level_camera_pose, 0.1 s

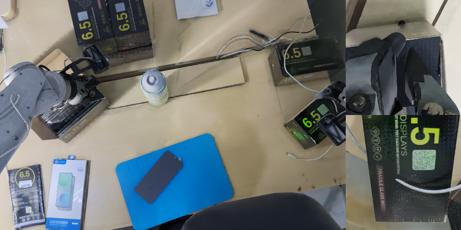R 408 967 209, -16 98 -13, -63 0 78, 120. L -216 1025 287, 35 90 25, 59 0 -80, 0. Camera 1148, 0 98 21, 100 0 0
R602742302484598487437500578120 L446756322535590525559500420000

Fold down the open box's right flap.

R602742302484598487437500578121 L442760320534591525560500420001
